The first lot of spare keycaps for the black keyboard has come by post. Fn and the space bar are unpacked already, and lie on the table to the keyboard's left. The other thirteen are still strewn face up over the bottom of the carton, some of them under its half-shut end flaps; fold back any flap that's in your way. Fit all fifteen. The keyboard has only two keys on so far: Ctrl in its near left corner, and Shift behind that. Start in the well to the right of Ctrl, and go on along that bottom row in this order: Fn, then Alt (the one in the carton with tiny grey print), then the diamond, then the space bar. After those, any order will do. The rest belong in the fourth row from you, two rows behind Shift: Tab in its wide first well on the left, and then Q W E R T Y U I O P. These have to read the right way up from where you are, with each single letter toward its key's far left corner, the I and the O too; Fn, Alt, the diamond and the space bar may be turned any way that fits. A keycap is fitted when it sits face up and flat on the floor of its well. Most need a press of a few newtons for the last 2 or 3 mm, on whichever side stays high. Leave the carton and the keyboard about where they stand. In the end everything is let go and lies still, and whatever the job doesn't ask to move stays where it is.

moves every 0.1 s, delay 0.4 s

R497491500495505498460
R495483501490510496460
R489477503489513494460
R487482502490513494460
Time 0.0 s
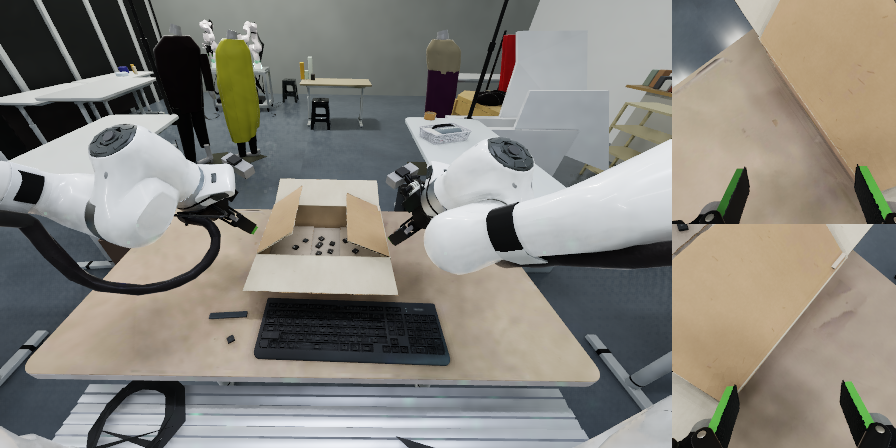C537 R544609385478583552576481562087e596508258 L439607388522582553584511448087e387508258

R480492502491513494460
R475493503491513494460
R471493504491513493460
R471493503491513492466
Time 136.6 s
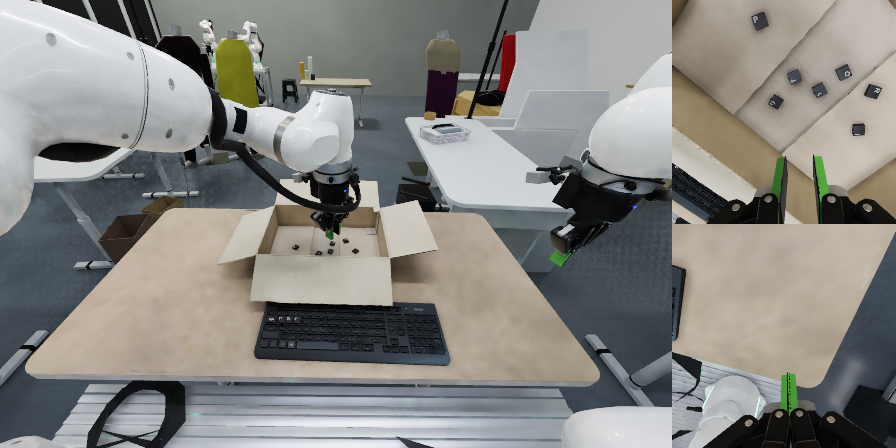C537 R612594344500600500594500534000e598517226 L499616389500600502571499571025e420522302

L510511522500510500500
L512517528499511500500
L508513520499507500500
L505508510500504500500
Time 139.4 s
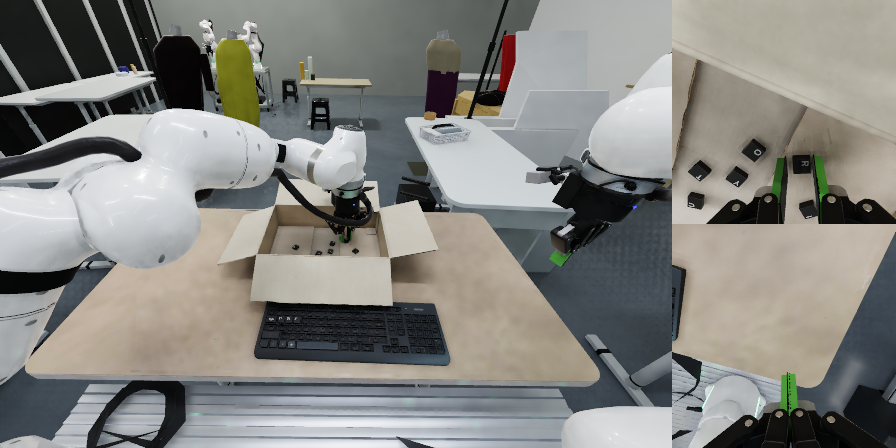C537 R612594344500600500594500534000e598517226 L509640411500600499590501544025e433548322

hold
L501500501501501500475
L500500501500501500475
L500500500500500500478
L500500500500500500486
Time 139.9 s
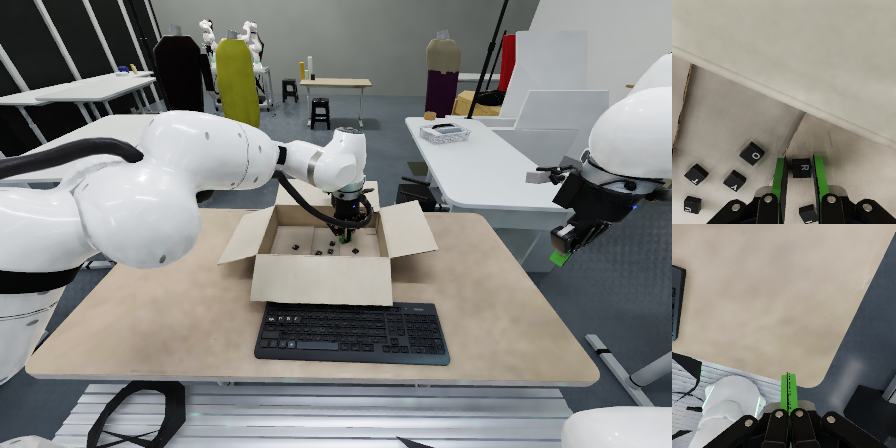C537 R612594344500600500594500534000e598517226 L509641411500600499590501544025e433548323

L500500500500500500486
L500500500500500500486
L499477496500498500490
L497454492500497500490
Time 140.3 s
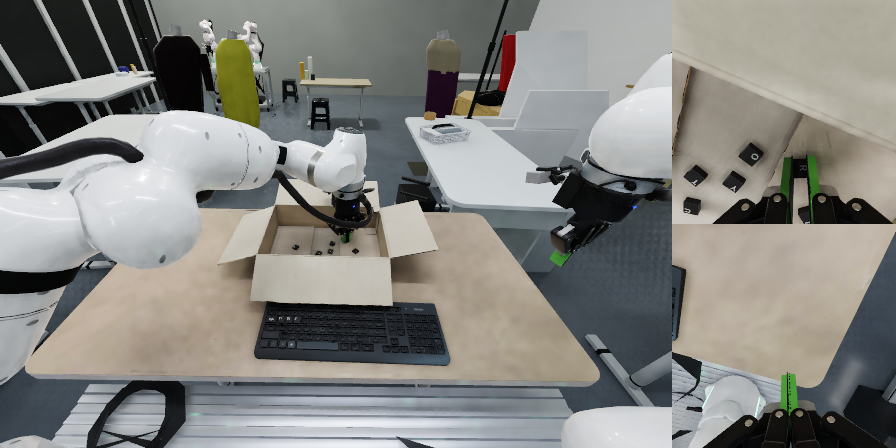C537 R612594344500600500594500534000e598517226 L509641411500600500590500544014e432547322

L490447475500491500490
L485460461501484500490
L484477453501482500490
L485476455502482500490
L485479462501484500490
L487486467501487499490
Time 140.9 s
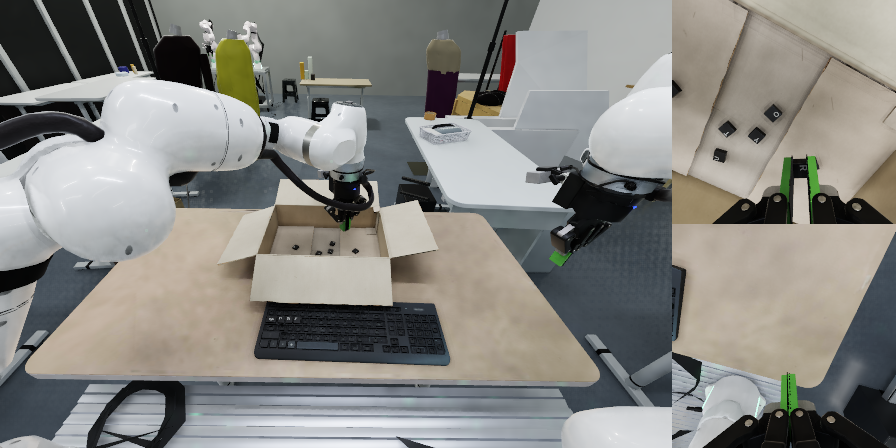C537 R612594344500600500594500534000e598517226 L507623405500600500585500553014e429538316

L489491470501488499490
L489494469501488500490
L488496466501487500490
L487500467501487500490
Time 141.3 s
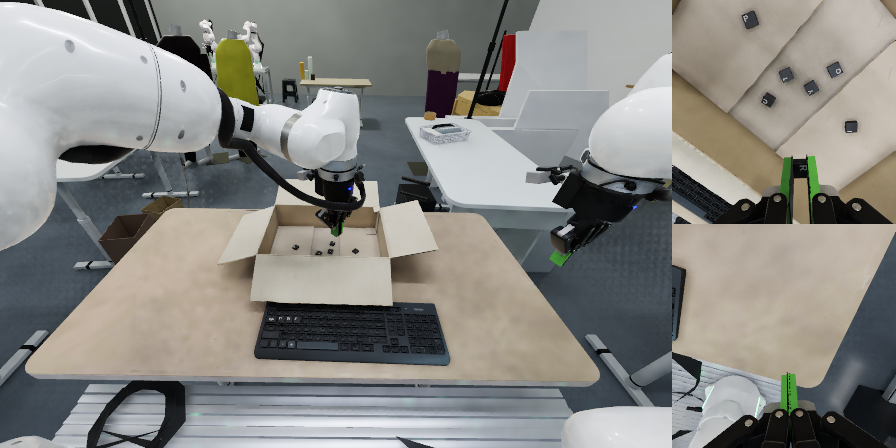C537 R612594344500600500594500534000e598517226 L500614388500600501569499573014e420522301

L487506468502488499490
L488510469502488499490
L488512469502488499490
L489515471501488500490
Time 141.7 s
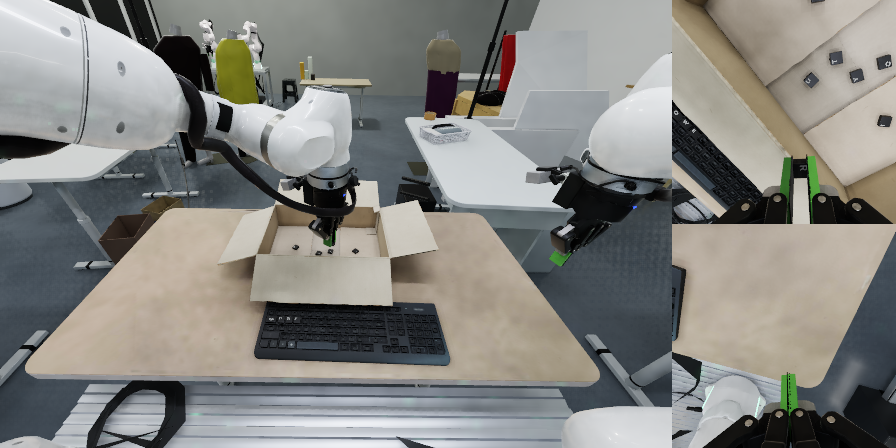C537 R612594344500600500594500534000e598517226 L496611374500600502553499585014e413515291

L490517472501488500490
L490520473501488500490
L494512484502493499490
L493510484502493499490
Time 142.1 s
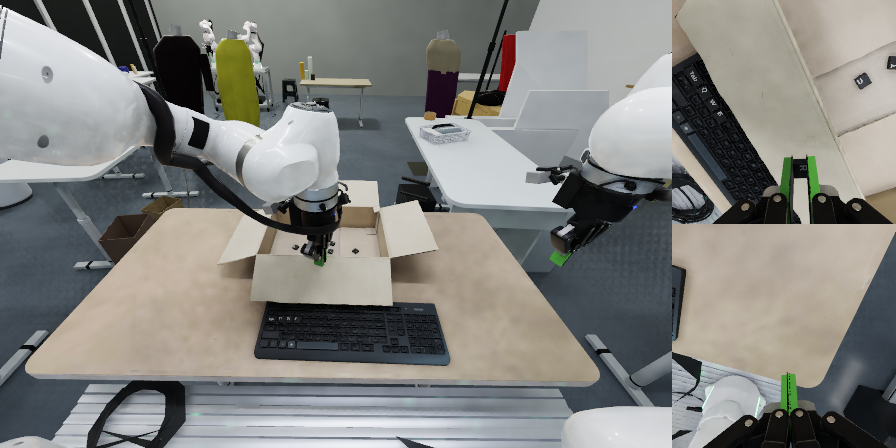C537 R612594344500600500594500534000e598517226 L491615361500600503537497593014e406511282

L491514479501489499490
L490520472501489500490
L494513482501493499490
L497511492501496500490
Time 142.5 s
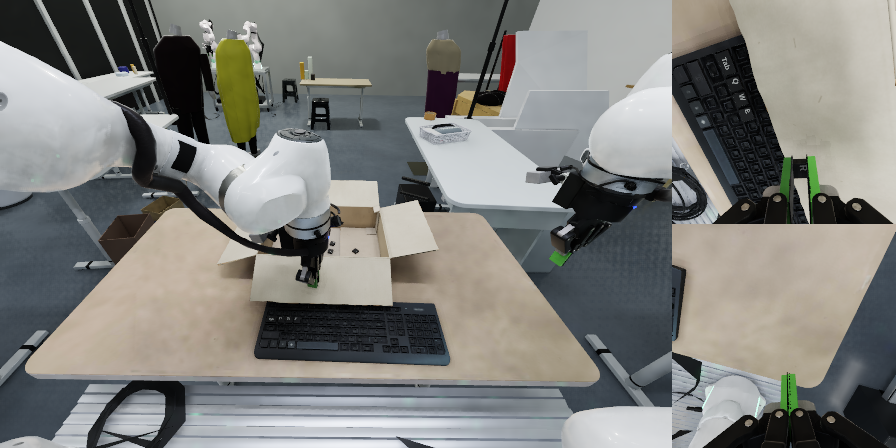C537 R612594344500600500594500534000e598517226 L487622352500600504523496597014e402510277

L497513495501497500490
L497516493501497500490
L498513494
L499509497501498500490
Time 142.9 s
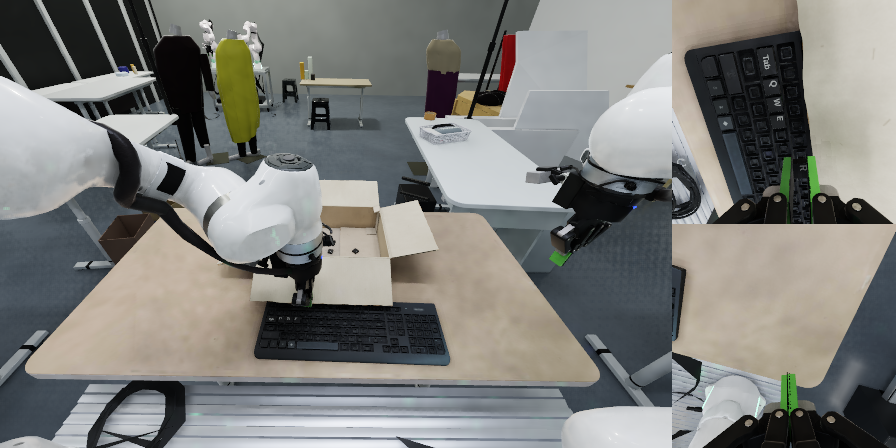C537 R612594344500600500594500534000e598517226 L484628343500600504510496599014e400509273

L500508497
L500508497500498500490
L499507497
L499506498
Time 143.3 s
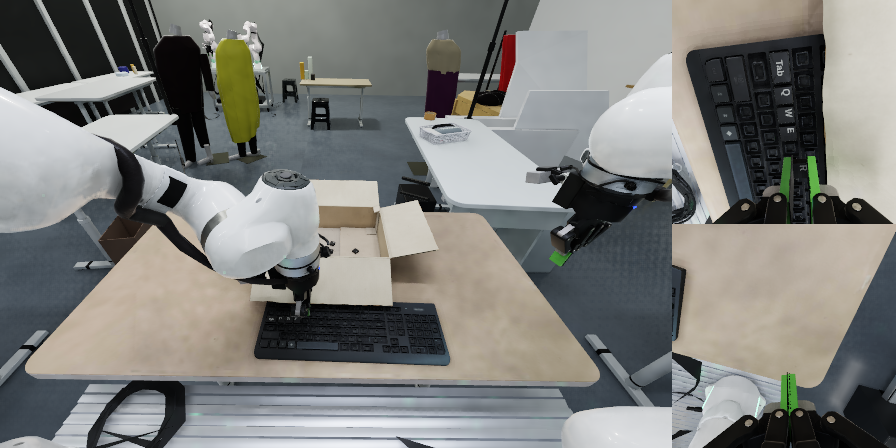C537 R612594344500600500594500534000e598517226 L483634341500600505506495600014e400509274

L499506497501499499490
L500504498
hold
hold
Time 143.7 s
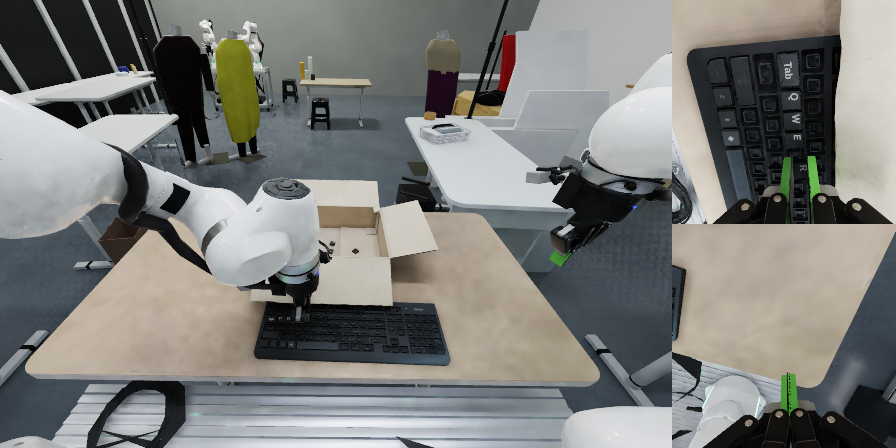C537 R612594344500600500594500534000e598517226 L482637340499600505504495600014e401509274

hold
hold
L500501500
L500502500
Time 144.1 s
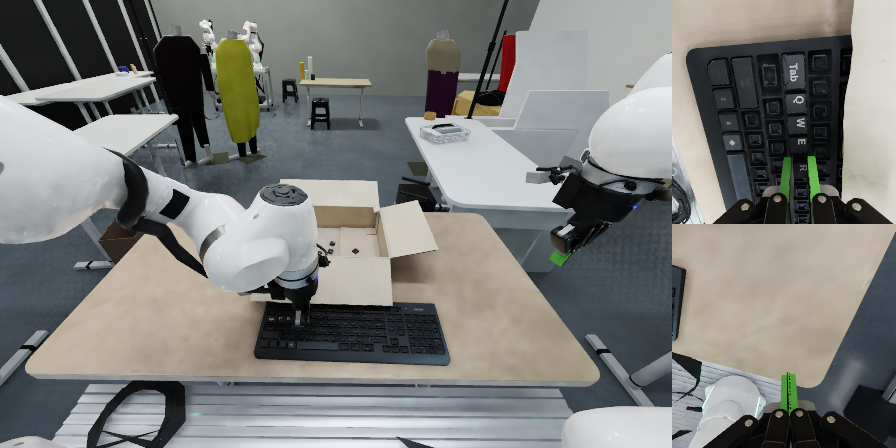C537 R612594344500600500594500534000e598517226 L482638339500600505503495600014e401509274

L500503500
L500504501
L500506501
L500507501
L500505501
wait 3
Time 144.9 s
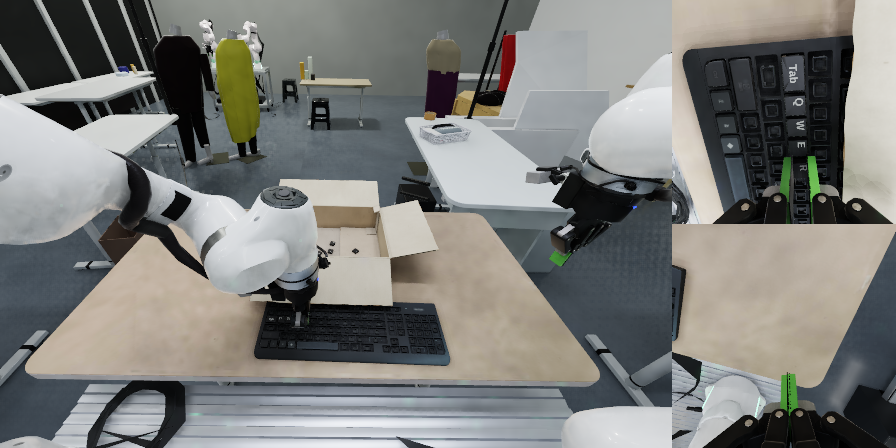C537 R612594344500600500594500534000e598517226 L482639339500600506503494600014e402509275

L500499500500499500514
L500498500500499500508
L500495500500500500508
L500492499
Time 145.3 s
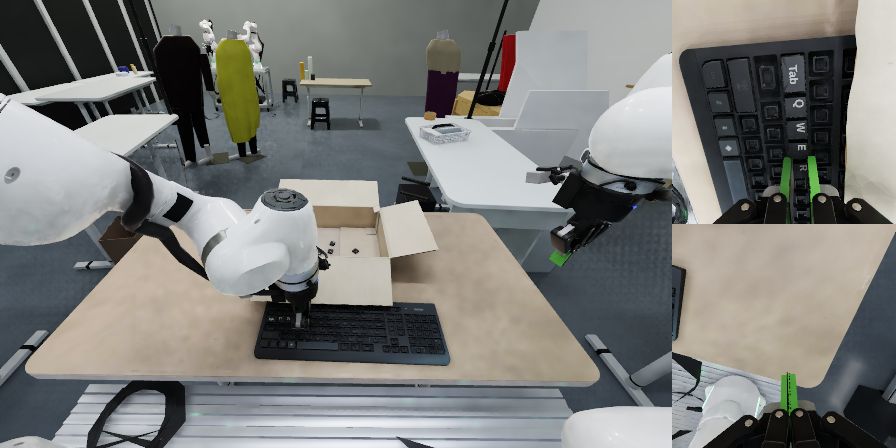C537 R612594344500600500594500534000e598517226 L482640339500600506503494600014e402509275

L499494498
L500497498
hold
hold
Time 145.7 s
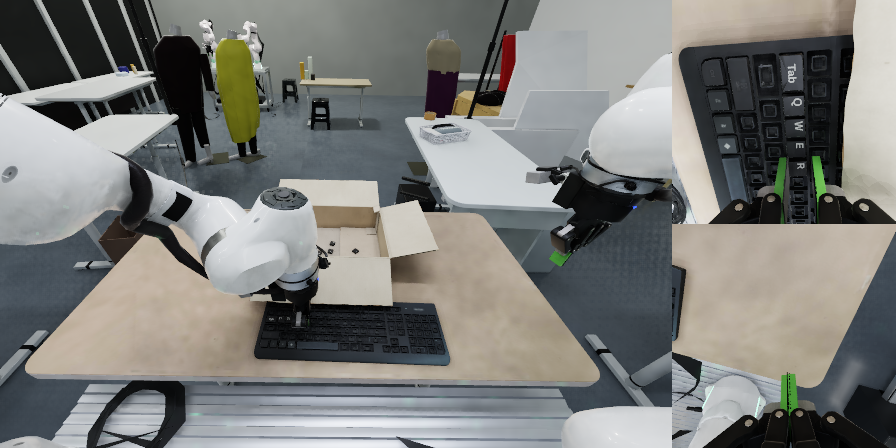C537 R612594344500600500594500534000e598517226 L482639339500600506502494600022e402509275

L501501499499500500478
L501501499499500500478
L502503499499500500481
L501504500500500500492
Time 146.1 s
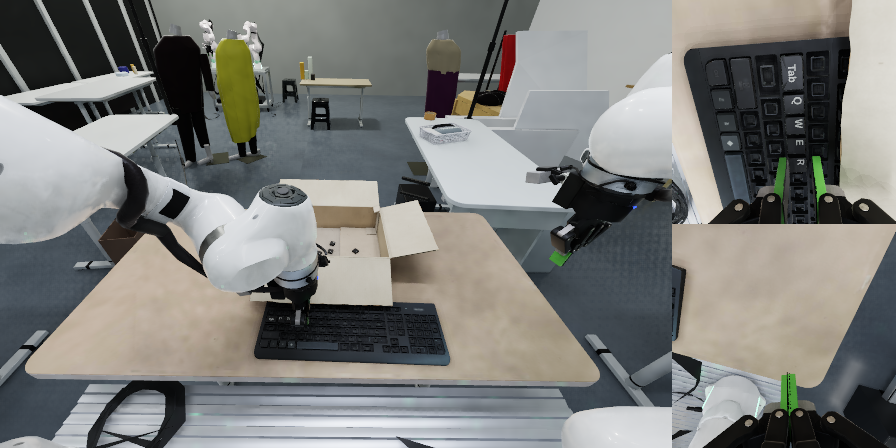C537 R612594344500600500594500534000e598517226 L482638339500600506502494600022e401509274

L500506500
L500506501
L500505500
L500503500
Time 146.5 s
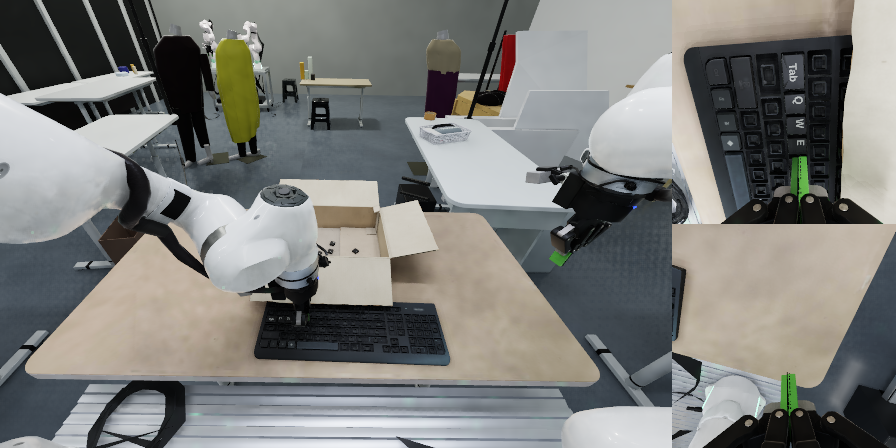C537 R612594344500600500594500534000e598517226 L482639339500600505503495600000e402509275

L500502500
L500502500
L500502500
L500502500
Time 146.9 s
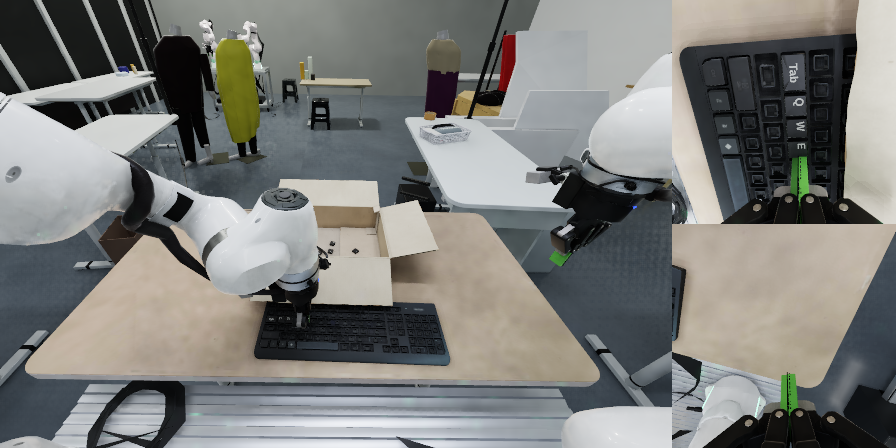C537 R612594344500600500594500534000e598517226 L483640339500600505503495600000e402509275

L500502500
L500502500
L500482508500502500525
L501462515500503500525
L500452528499505501522
L501460535498507501512
L503471541497508501500
L504471542498508501500
L503473536498507500500
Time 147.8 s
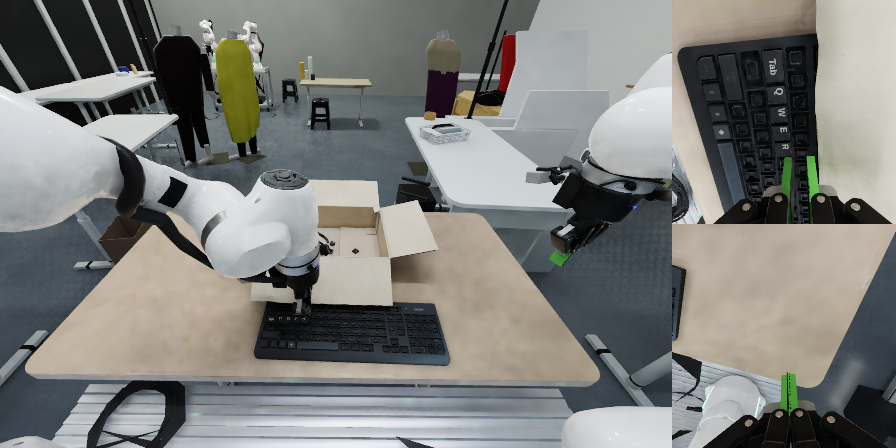C537 R612594344500600500594500534000e598517226 L483630344501600506506494600018e401509275

L502480531498506500500
L502487529498506500500
L504492532499506500500
L503496534499506500500
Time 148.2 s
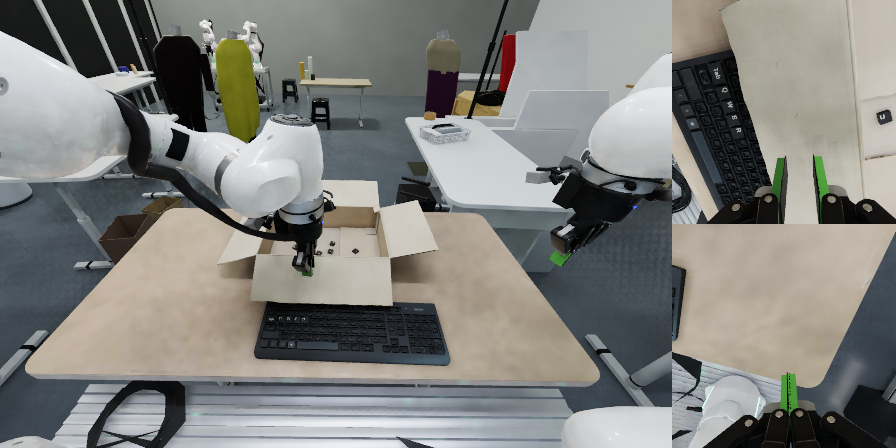C537 R612594344500600500594500534000e598517226 L484617361500600504518496598025e403510279

L502500534499506501500
L503508531498506500500
L503514528498506500500
L502519528499505500500
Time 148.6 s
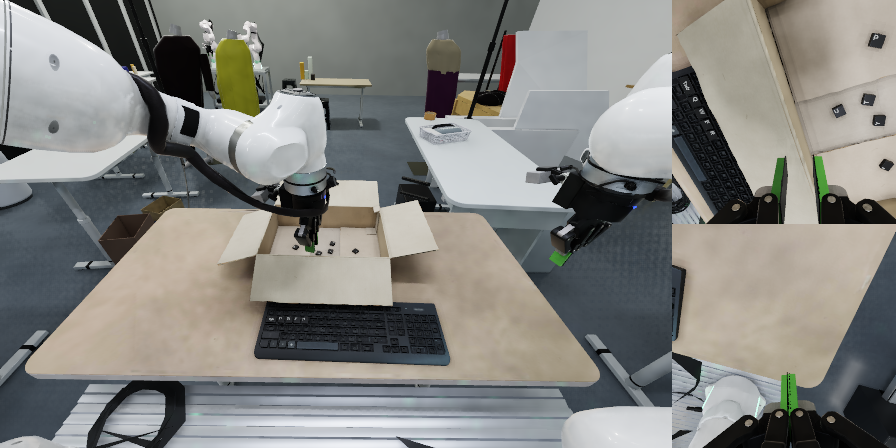C537 R612594344500600500594500534000e598517226 L485612374500600503526497596025e407512286

L503522525500505500500
L503524521499505500500
L501525518499505500500
L501514513
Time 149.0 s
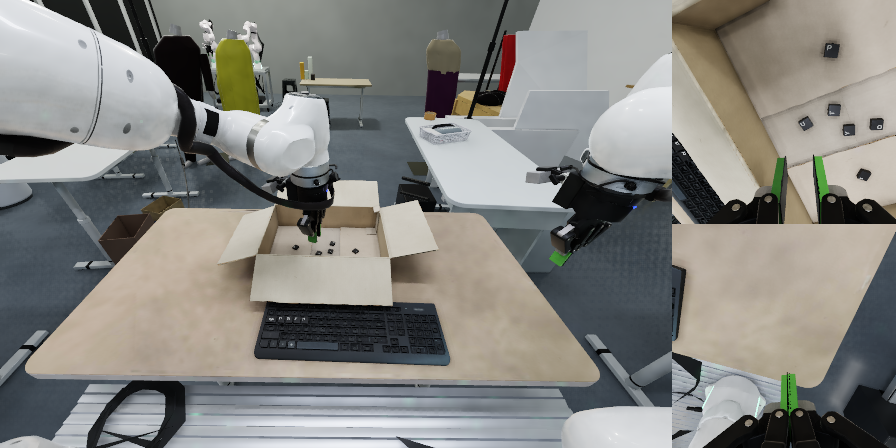C537 R612594344500600500594500534000e598517226 L486617387500600501535499594025e413517296

L502511506
L502511502
L501516503500501500500
L500513503
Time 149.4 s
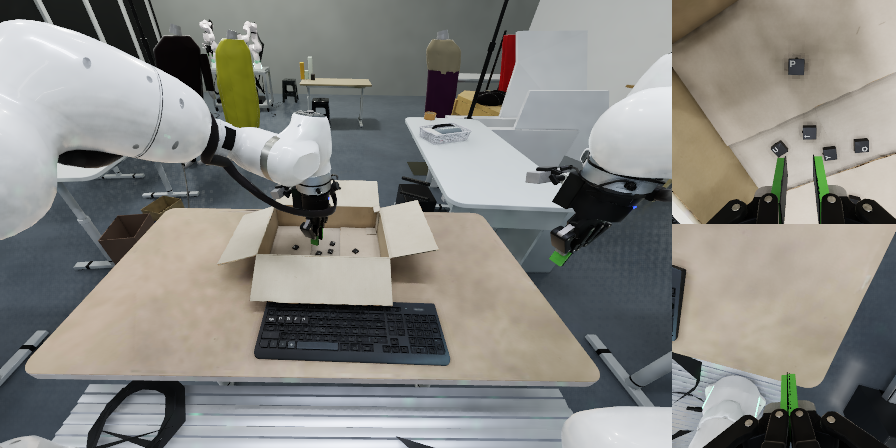C537 R612594344500600500594500534000e598517226 L487627396499600500541500591025e418523304

L500507502
L500506502
L500507502
L500507502
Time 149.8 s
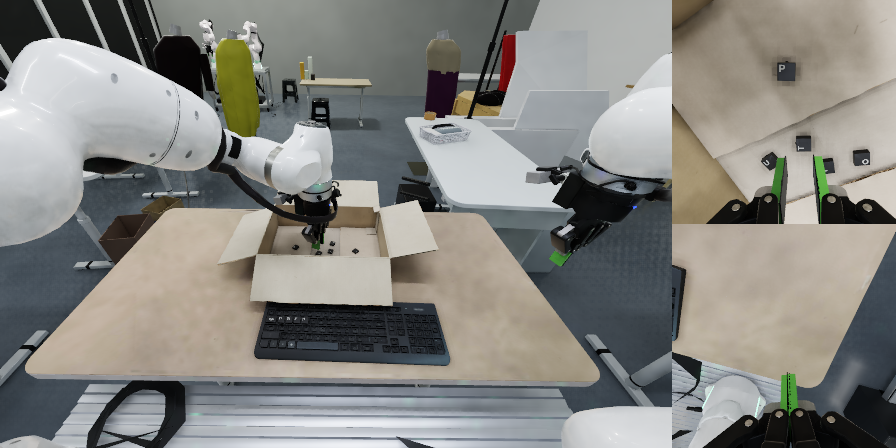C537 R612594344500600500594500534000e598517226 L487633397499600500542501591025e420525307

L500505502500501499500
L500505501
L500503501
hold
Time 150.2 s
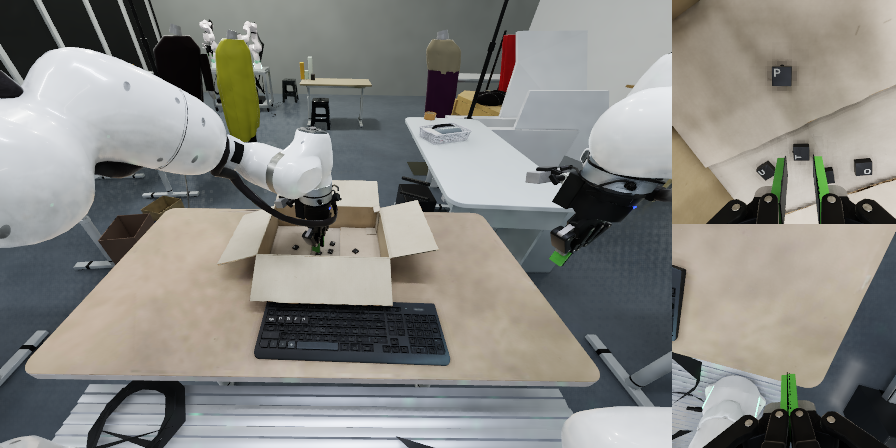C537 R612594344500600500594500534000e598517226 L487636397499600500542501591025e420526308

hold
hold
hold
L500502499
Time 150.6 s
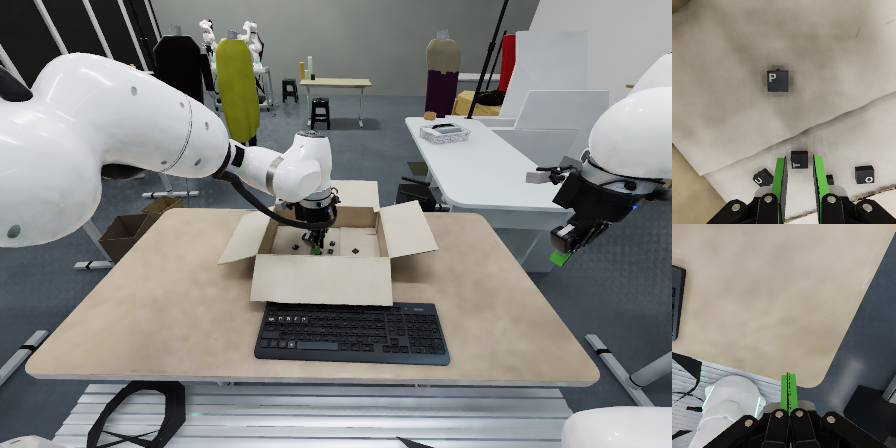C537 R612594344500600500594500534000e598517226 L487638398500600500543500590025e421527309

L500505499
L501508500
L501508501
L501508500
L501506500
L501503500
hold
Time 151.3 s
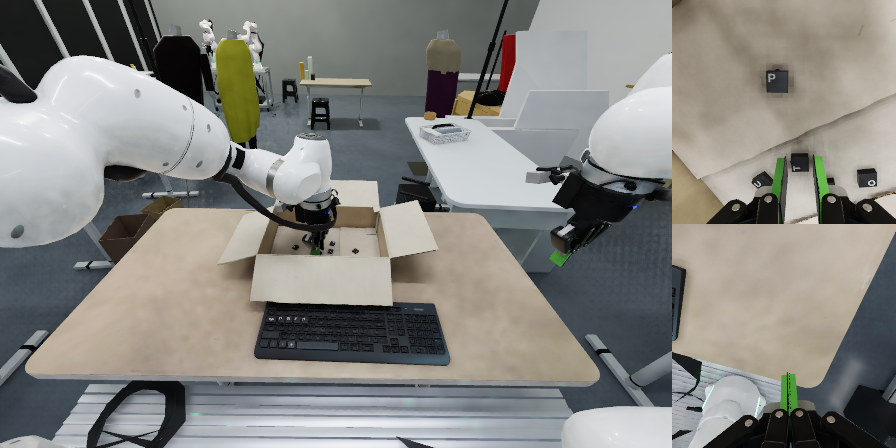C537 R612594344500600500594500534000e598517226 L487640398500600500543500590025e421527309

hold
hold
L500500500500500500475
L500500500500500500475
